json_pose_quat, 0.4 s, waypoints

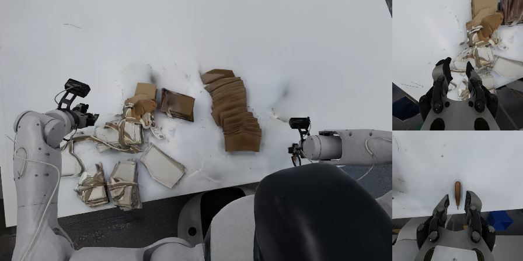R 248 -266 22, 7 -1 -100, -15 -99 0, 37. L 486 474 184, 36 -21 -91, -49 -87 1, 32. Camera 199 152 1072, 19 -3 -98, -17 -99 0
{"right": {"position": [0.248, -0.266, 0.022], "rotation": [0.004, 0.996, -0.075, 0.038], "gripper": 0.037}, "left": {"position": [0.486, 0.474, 0.184], "rotation": [0.057, 0.945, -0.247, 0.207], "gripper": 0.032}}

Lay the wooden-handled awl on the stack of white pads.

{"right": {"position": [0.247, -0.267, 0.013], "rotation": [0.005, 0.997, -0.074, 0.037], "gripper": 0.036}, "left": {"position": [0.486, 0.475, 0.184]}}
